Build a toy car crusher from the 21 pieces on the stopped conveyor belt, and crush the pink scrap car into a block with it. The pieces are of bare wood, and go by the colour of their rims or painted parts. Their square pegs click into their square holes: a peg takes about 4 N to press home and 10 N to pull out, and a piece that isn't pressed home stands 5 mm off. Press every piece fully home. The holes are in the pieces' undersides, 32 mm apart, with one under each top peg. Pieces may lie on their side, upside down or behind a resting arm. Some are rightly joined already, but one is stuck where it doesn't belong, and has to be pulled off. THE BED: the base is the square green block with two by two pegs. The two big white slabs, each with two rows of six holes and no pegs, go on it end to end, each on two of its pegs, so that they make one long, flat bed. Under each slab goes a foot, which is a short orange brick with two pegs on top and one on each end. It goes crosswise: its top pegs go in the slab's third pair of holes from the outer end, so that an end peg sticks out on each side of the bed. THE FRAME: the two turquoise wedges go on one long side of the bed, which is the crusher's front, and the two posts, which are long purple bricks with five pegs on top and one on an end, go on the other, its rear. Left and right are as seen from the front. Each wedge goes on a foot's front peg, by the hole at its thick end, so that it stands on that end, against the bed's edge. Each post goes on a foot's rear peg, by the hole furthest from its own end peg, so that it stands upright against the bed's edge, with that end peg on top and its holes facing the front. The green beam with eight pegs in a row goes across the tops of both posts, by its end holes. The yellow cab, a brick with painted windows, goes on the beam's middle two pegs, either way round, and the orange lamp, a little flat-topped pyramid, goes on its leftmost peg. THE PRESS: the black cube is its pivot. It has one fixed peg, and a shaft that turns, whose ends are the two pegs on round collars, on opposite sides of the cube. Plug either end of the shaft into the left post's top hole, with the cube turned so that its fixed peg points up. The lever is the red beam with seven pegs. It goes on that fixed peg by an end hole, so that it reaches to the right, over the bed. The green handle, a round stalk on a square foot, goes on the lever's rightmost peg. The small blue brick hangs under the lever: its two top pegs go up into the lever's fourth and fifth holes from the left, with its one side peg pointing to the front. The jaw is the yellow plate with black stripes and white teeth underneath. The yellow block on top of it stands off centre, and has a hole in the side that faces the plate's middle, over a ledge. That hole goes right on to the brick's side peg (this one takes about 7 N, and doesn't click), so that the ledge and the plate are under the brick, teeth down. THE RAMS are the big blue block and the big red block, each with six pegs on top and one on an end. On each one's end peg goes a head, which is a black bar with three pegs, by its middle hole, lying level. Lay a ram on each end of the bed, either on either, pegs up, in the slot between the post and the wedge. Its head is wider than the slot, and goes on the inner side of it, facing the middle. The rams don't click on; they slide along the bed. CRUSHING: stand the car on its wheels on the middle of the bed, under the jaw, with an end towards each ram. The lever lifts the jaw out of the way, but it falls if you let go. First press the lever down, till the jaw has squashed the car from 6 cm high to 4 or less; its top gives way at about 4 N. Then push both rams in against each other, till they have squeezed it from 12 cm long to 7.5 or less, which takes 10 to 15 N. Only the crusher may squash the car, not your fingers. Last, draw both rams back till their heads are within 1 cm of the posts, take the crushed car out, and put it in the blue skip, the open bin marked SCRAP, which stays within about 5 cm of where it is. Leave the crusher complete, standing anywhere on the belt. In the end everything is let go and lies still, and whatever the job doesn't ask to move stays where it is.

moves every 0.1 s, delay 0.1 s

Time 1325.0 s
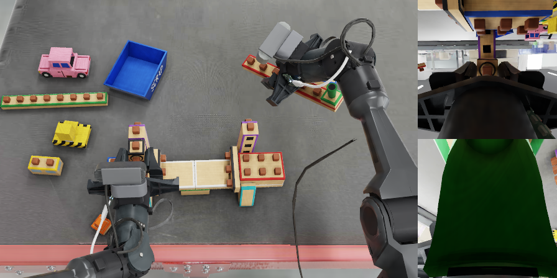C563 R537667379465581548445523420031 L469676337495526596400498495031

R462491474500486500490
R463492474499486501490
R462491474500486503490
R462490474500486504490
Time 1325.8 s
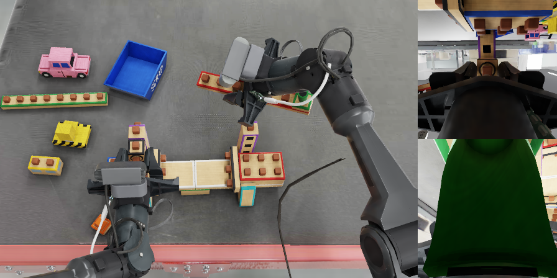C563 R514657362449577538470526408031 L469676337495526596400498495031

R460499473496487506490
R460502471495487505490
R460504470494486504490
R461507470493486503490
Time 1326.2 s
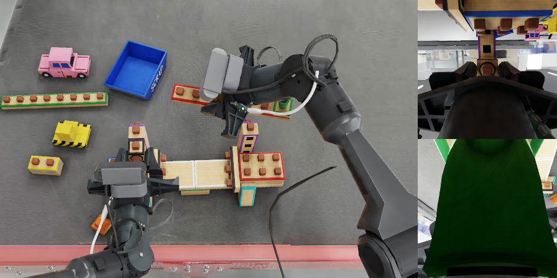C563 R500655353440575529483523404031 L469676337495526596400498495031

R465509471492487502490
R469510475492488502490
R473511480493490501490
R481511487494493501490
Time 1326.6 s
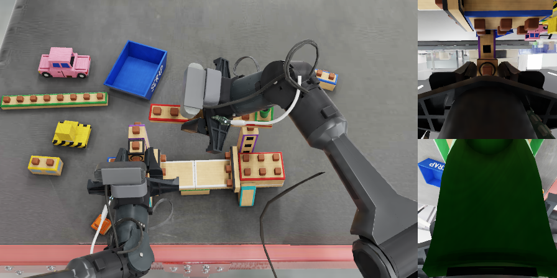C563 R493655345437575519494520402031 L469676337495526596400498495031

R484511488494494501490
R485511488494494501490
R484511488493494501490
R485510489493495500490
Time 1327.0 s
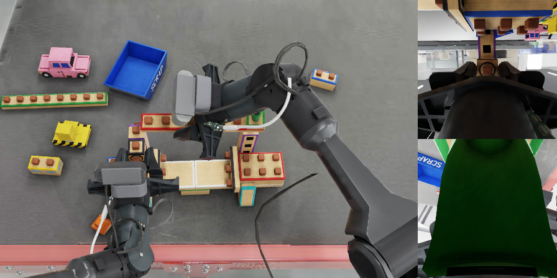C563 R489656341437576514499518402031 L469676337495526596400498495031

R486510489494495500490
R487510489494495501490
R488511490494496500490
R489511490494496500490
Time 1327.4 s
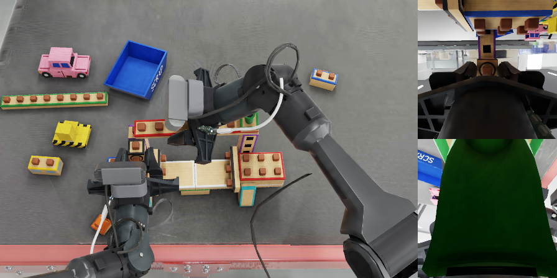C563 R487657339437577511503516401031 L469676337495526596400498495031

R491510492494497501490
R493509494494497501490
R494508495495498501490
R494508495495498501490
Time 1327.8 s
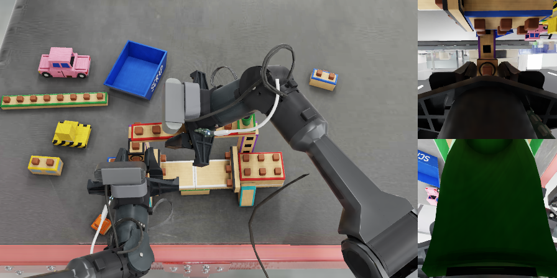C563 R486658338437577509505515401031 L469676337495526596400498495031

R494508495495498501490
R494508495495498501490
R494508496495498501490
R494508496495498501490
R494508495495498501490
R494507495495498501490
R494507495495498501490
R494507495495498501490
R494508495495498501490
R495507496496499501490
R496504498497499500490
R497504498
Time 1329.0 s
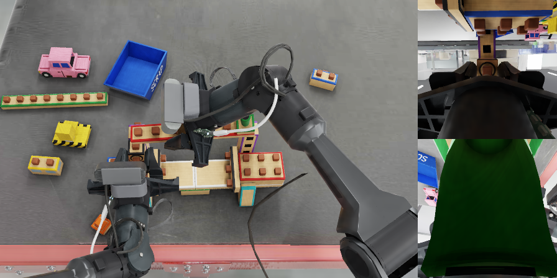C563 R485658338437577508505514401031 L469676337495526596400498495031

R497504498
R497505498
R497505498
R498506498
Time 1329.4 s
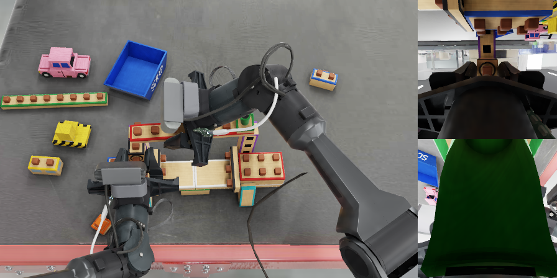C563 R485658338436577508505515401031 L469676337495526596400498495031

R498506498497499500490
R498506497
R498506497
R498506498
R498506498497499500490
R498506497497499500490
R498506498
R498506498497499500490
R498506497
R498506497497499500490
R498506498497499500490
R498506498497499500490
R498506498497499500490
R498506498497499500490
R498506498497499500490
R498505498
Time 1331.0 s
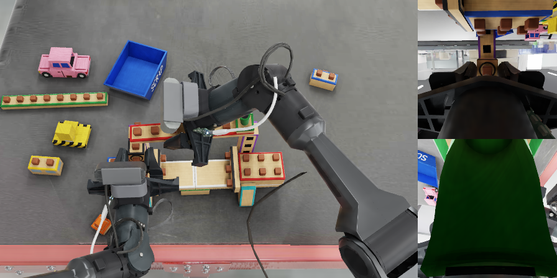C563 R485658338437577507506513401031 L469676337495526596400498495031

R498503498
hold
hold
hold
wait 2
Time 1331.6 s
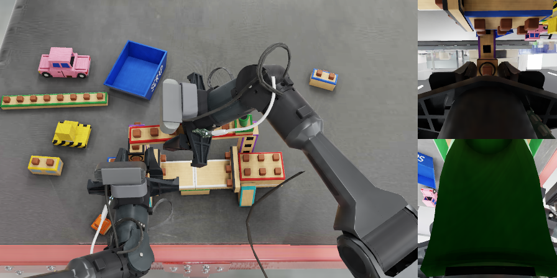C563 R485659337437577506506513401031 L469676337495526596400498495031

hold
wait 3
R497504499
R495507499
R495506499
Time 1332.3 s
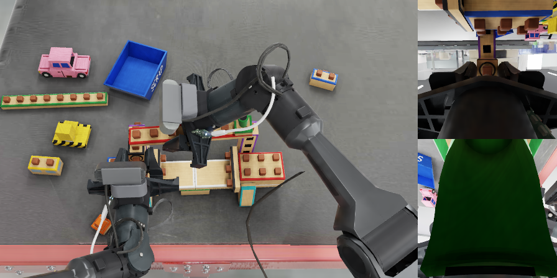C563 R484660337437577505506511401031 L469676337495526596400498495031

R495506500
R494506501500500500490
R494506501
R495504501
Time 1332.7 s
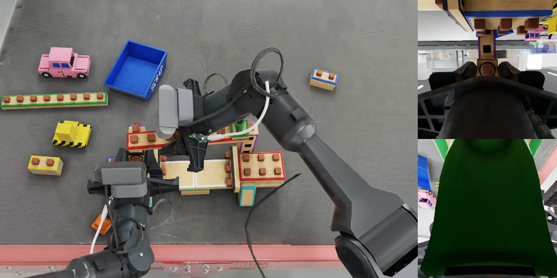C563 R483662336437578504507511401031 L469676337495526596400498495031

R495503501
R495504501
R496503501
R497502502
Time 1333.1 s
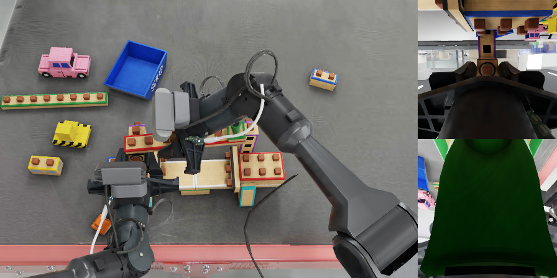C563 R482664335437578504507510401031 L469676337495526596400498495031

R498500502
R499499502
R499499502
R499499502
R499499502
R499499502
hold
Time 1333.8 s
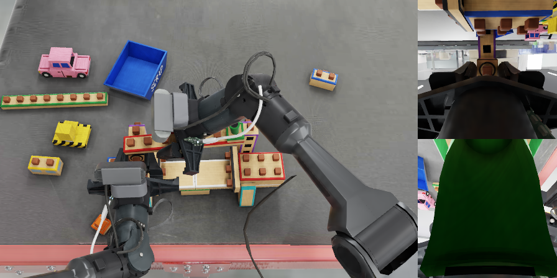C563 R481664336437578504507510401031 L469676337495526596400498495031

hold
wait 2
R500499501
R499498502499501500490
R500502502
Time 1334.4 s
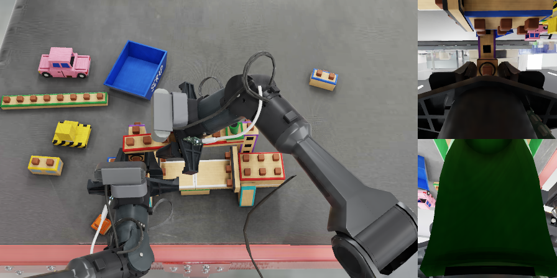C563 R481664336437578504506511401031 L469676337495526596400498495031

R500505501499500499490
R502507500
R503509500499499497490
R504508504500500497490
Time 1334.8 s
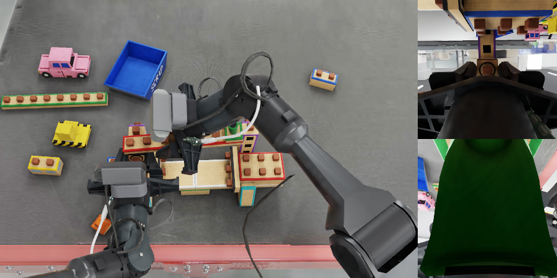C563 R481665336437578504506510401031 L469676337495526596400498495031

R506506508501502498490
R508506513503503497490
R510506518504504497490
R512507516503503496490
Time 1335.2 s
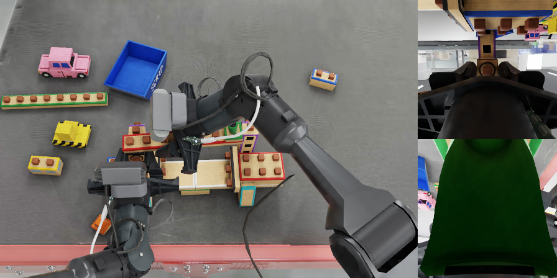C563 R481665337437577505506511401031 L469676337495526596400498495031

R514508515503503495490
R516510513502502494490
R517511512502502494490
R515511509501502494490
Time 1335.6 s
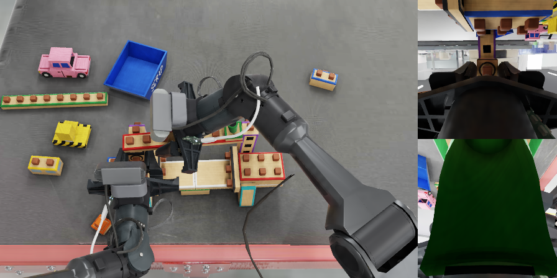C563 R481665337437578505507513401031 L469676337495526596400498495031

R513511507500501495490
R511510505499501496490
R509509503499501497490
R508508502498500497490
R508509502498500497490
R508509502498501497490
R508509502498501497490
R508509502498501497490
R508509502498501497490
R508509502498501497490
R508509502498501497490
R508508502498500497490
R507508502499500497490
R506507502499500497490
R506507502499500497490
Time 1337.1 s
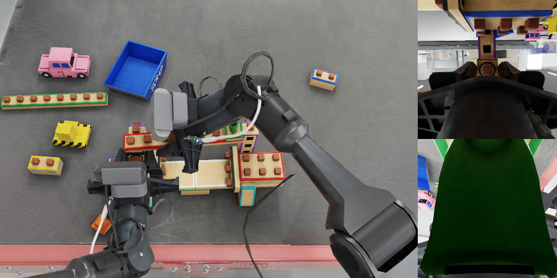C563 R481665337437578505507512401031 L469676337495526596400498495031

R506507502499500497490
R506507502499500497490
R506507502
R506507502
R506507502
R506507502
R505507502
R505506501
R503506501
R501505501
R501503501
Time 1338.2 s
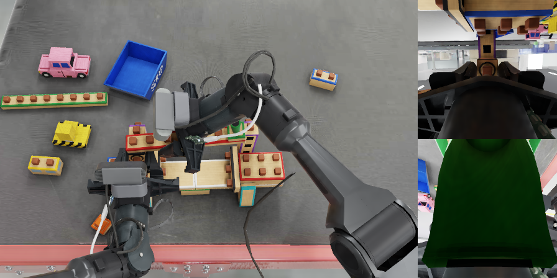C563 R482666337438578504507510401031 L469676337495526596400497496031

R501503501
R501503501
R501503501
R501503501
R501503501
R501503501
R501503501
R501503501
R501502501
R501502501
R500502501
R500502501
R501502501
R501502501
R503505501
R505508501499500499490
R505508501
R504507500497499500490
R503507500495498501490
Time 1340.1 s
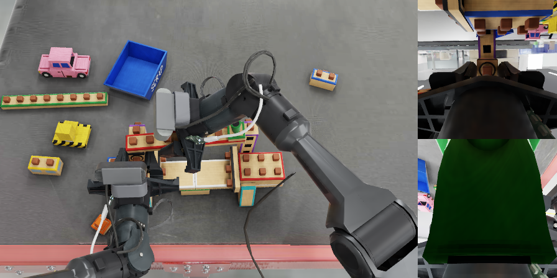C563 R482666337437578504507510401031 L469676337495526596400497495031

R502508499494499502490
R502508498494501503490
R501508498494499503490
R500508498494497503490
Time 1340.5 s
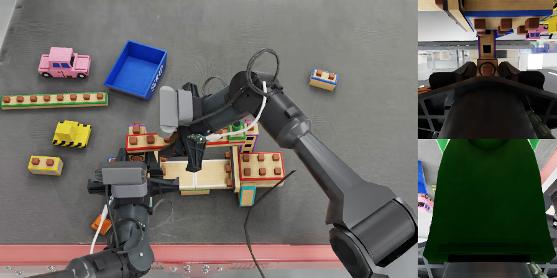C563 R482667337435576501506506400031 L469676337495526596400497495031

R500508498494498504490
R499507497494500504490
R499507497494500504490
R499507497495498504490
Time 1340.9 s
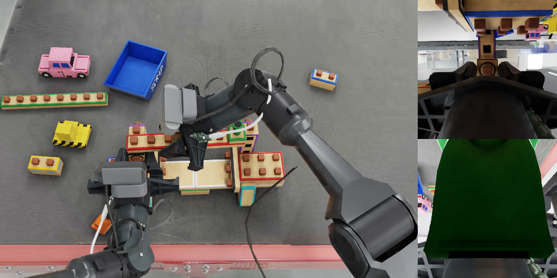C563 R482668337432573497506502400031 L469676337495526596400497495031

R499506497496498502490
R500506497497499501490
R500505497
R500505497
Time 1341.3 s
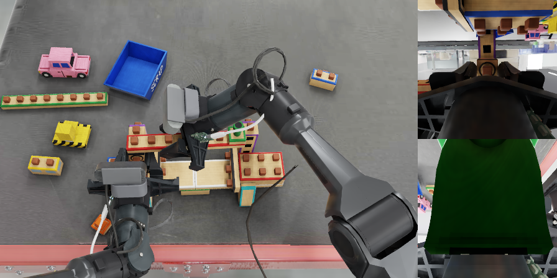C563 R482668337431572495507500400031 L469676337495526596400497495031

R500505497
R500505497
R500505497
R500505497
R500504497
R500503498
R499502498
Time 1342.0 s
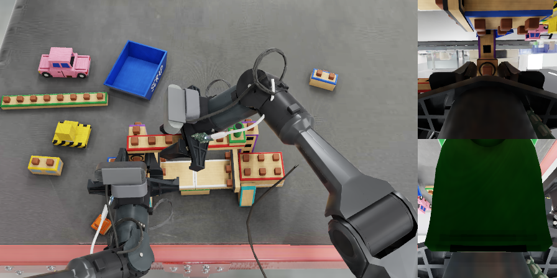C563 R482669337430571495507499400031 L469676337495526596400497495031

R499502498
R499502498
R500502498
R499502498
R500502498
R499502498
R499502498
R499502498
R500502498 L500500500500500500514
R500502498 L500500501500500500512
R500502498 L500500500499500500509
R498499498 L503499500
R498499498 L503499500
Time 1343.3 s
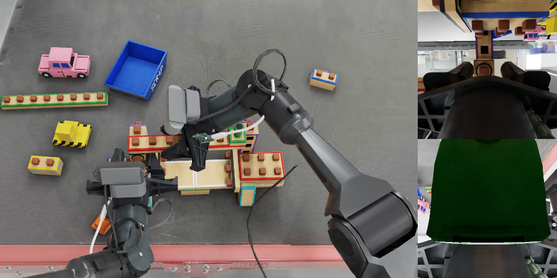C563 R483669338430572495507499400031 L468676337494526596400497494041

R498499498 L503499500
R499499498 L503499500
R499499498 L503499500
R498499498 L503499500
R498499498 L503499500
R499499498 L503499500
R499499498 L503499501
R498499498 L503499501
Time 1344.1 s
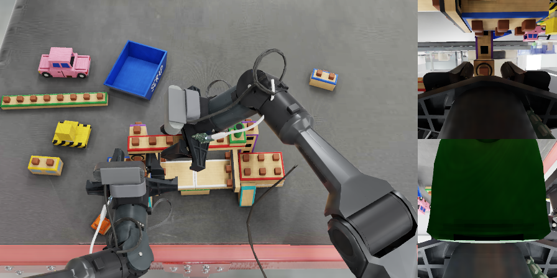C563 R483669338430572495507499400031 L468677337494527596400497494041

R498499498 L503499500
R499499498 L503499500
R498499498 L503500495
R498500499 L504501490
R498500499 L504501484
R498500499 L502501479
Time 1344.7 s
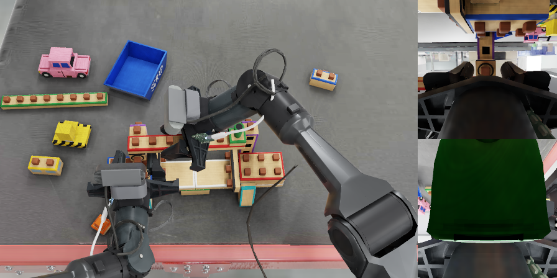C563 R483669338430572495507499400031 L469677334494528596400498495041

R498499499 L500501476500501500500
R498499499 L500502475499502500500
R496494498500502502490 L500504481496505498500
R494488498500504504490 L500507486494508498500
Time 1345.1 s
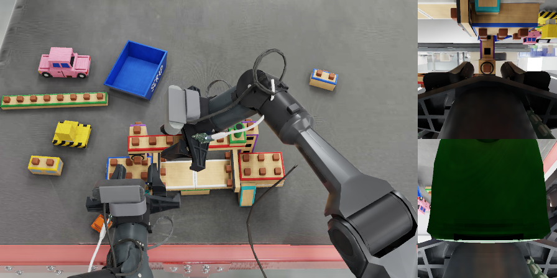C563 R483669338430572495507499400031 L470677328496529596400500496041

R491482498500504506490 L502508489492510496500
R489476498500504508490 L505510490491511496500
R490477498500503508490 L506509491492512495500
R490478498501503507490 L506507492492512494500
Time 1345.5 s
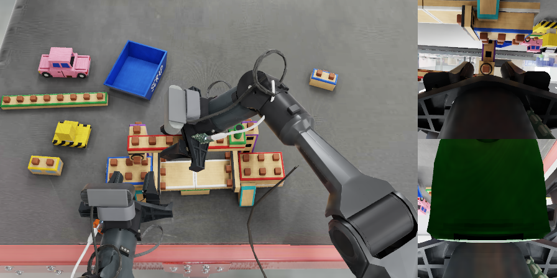C563 R482670338430571495505498400031 L469678324507536593400508504041

R491478498501502507490 L506505492493513493500
R491477498501502507490 L507502493495513492500
R493485497501501504490 L506498495496513490500
R496492497501501501490 L504495497497512489500
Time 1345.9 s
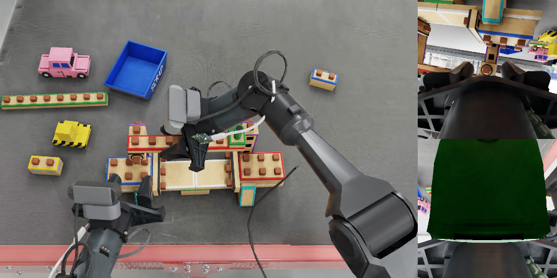C563 R482670338429571495505498400031 L468677323520539590403519513041

R498496497501500500490 L497490502498510487500
R500501497500500498490 L490487507498507485500
R499500496 L482488512498503488513
R499499496 L477492514498500491513
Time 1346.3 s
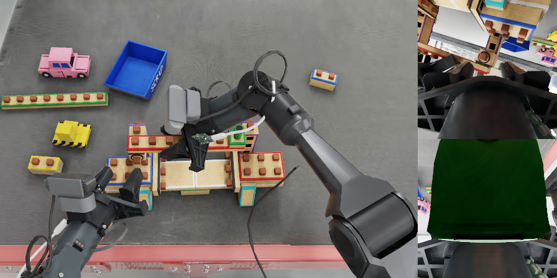C563 R482670338430571495505498400031 L462670326530533590408535518047

R498499497 L479497512497498494507
R498499496 L477501513496496497500
R498499496 L472503516496494500500
R498499496 L478502514497495500500
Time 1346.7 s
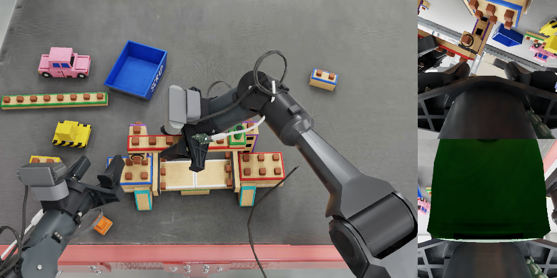C563 R482670338430571495505498400031 L454669329527532591409538514054

R498499496 L477501516498494501500
R498499497 L474503519498493503500
R498499497 L469505522498492506500
R498499496 L468508524497492507500
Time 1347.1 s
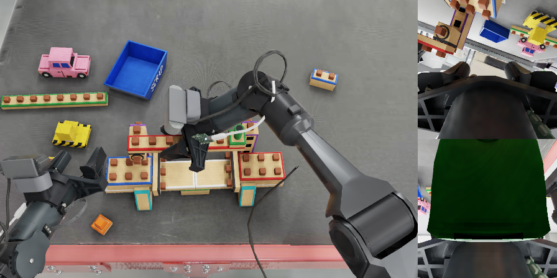C563 R482670338430571495505498400031 L444669333519534592406533507054

R498499496 L470509524497493507500
R498499496 L472509524498495507500
R498499496 L475510523498496507500
R498499496 L478510523498498507500
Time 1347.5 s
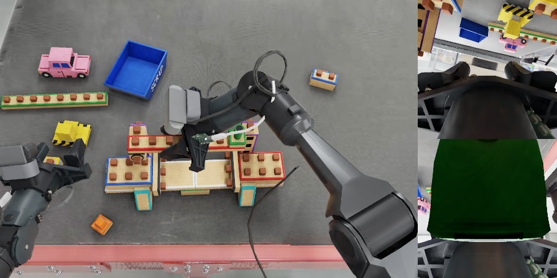C563 R482670338430571495505498400031 L433673338508540591402521499054

R498499497 L483509522499500506500
R498499497 L486508522499501505500
R498499496 L490509521499502503500
R498499496 L493510520498503503500
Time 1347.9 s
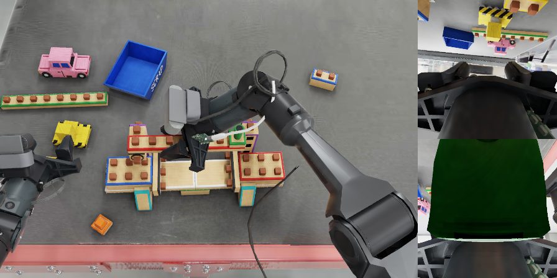C563 R482670338430571495505498400031 L426677343503544590400508499054

R498499497 L495513518497504502500
R498499496 L497516516496505502500
R498499496 L499511512498503499500
R498499496 L500511510497503498500
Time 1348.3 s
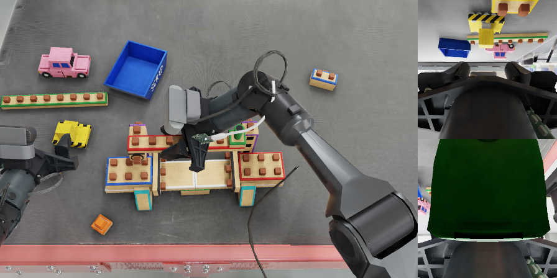C563 R482670338430571495505498400031 L423682347505549587400500506054

R498499496 L500510509497502498500
R498499497 L499511509497502498500
R498499496 L499509508497501497500
R498499496 L499508507497500496500
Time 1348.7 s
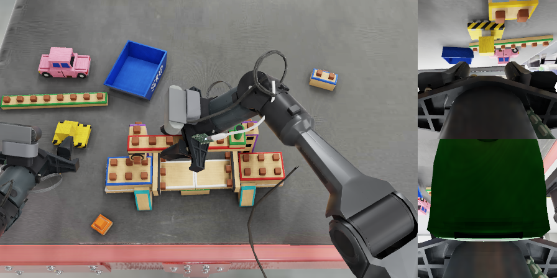C563 R482670338430571495505498400031 L423686349509552585401496512054

R498499496 L499507506497499496500
R498499496 L498507506497499497500
R498499497 L498508506497498497500
R498499496 L497506506498498497500
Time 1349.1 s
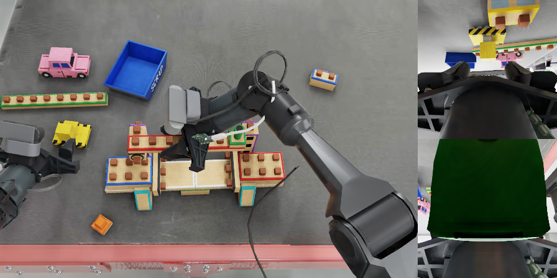C563 R482670338430571495505498400031 L424689349512555583402495518054

R498499496 L497504505498497496500
R498499496 L497501505499496495500
R498499496 L497499505499495495500
R498499497 L496499505500495495500
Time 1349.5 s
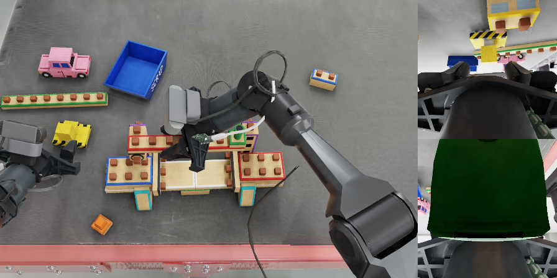C563 R482670338430571495505498400031 L424690349513556582402495520054

R498499497 L496499505500494495500
R498499496 L496500505500494496500
R498499496 L496500504499494496500
R498499497 L496501504499495496500
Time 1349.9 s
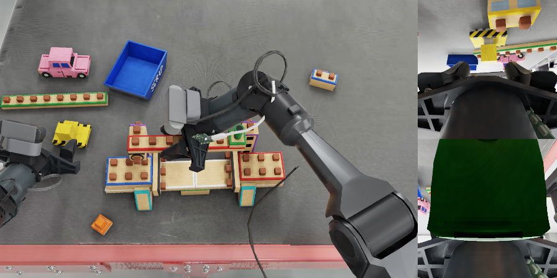C563 R482670338430571495505498400031 L424690350513555582402495519054

R498499496 L496501504499495496500
R498499496 L496501504499495496500
R498499496 L496501504499495496500
R498499496 L496501504499494496500
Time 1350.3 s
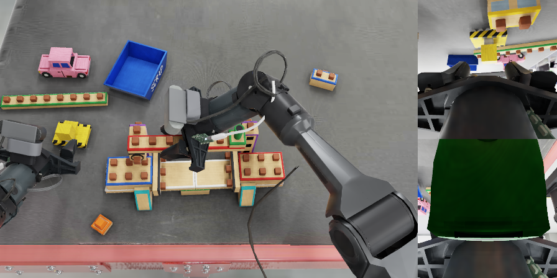C563 R482670338430571495505498400031 L424690349514556582402495520054

R498499497 L495500504499494495500
R498500497 L496503506499494495500
R498500497499500501490 L497506509499494495500
R499501496499500503490 L498512515499493494500
R499502496499500504490 L499515520500493492500
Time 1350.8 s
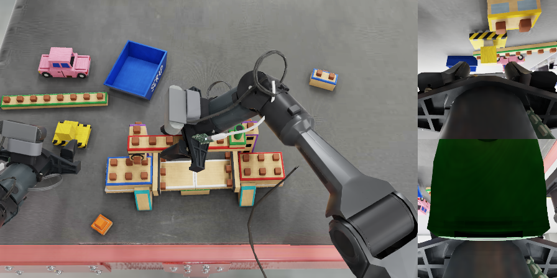C563 R483670338429571495506499400031 L424692351513556582402496518054

R499504496498500506490 L500514522501493492500
R499504495498500507490 L500511522502493493500
R499503495498500506490 L501504517502494494500
R499504494498499507490 L501501516502495495500
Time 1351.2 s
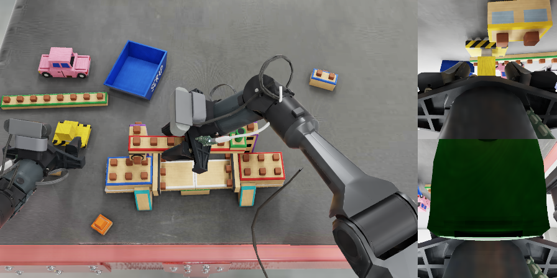C563 R483671338425566495506499400031 L424698355512557581401499515054

R499504494497499507490 L502499515503496495500
R498503495497499506490 L503498513503496495500
R498504494497499508490 L503497512503497495500
R498505493497499510490 L502496512503497495500
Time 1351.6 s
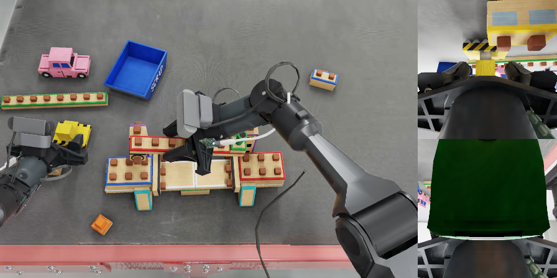C563 R483671338421561495506499400031 L424700358511557582401499514054

R497505492497498511490 L502495510503497495500
R497505492496498512490 L502493508502497495500
R497504491496497511490 L501492507502497495500
R496503491496497511490 L501493507502497495500
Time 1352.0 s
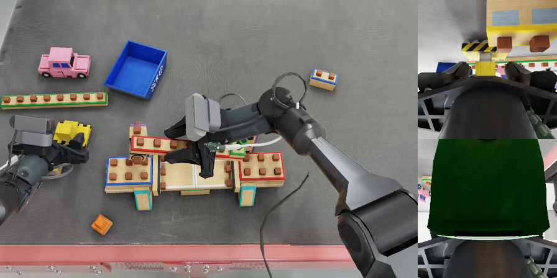C563 R484673338414550494506499400031 L424700359512556582401499514054

R496502491496497510490 L501494506502496495500
R496502490497497509490 L501494505502496495500
R496500490497497507490 L501494505502496495500
R495499490497497506490 L501494505502496496500
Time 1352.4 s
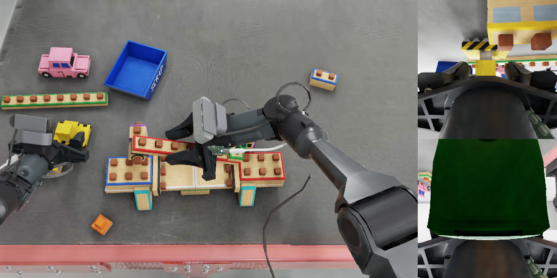C563 R484674338410543494506499400031 L424700359512556582401500514054

R495499490496497504490 L501494505502497496500
R496498490496497503490 L500495505502497496500
R495498490496497502490 L500495505502496495500
R495498490496497502490 L500495505502497495500
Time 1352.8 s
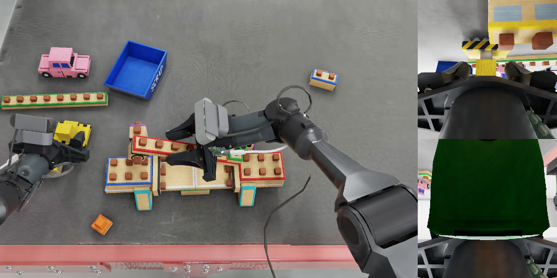C563 R484674338409542494506499400031 L424700359511556582401500514054

R496498490496497502490 L500495505502497495500
R496498490496497502490 L500494505502496495500
R495498490496497502490 L500494505502496495500
R495498490496497502490 L500494505502496496500
R495498490496497502490 L500494504502496495500
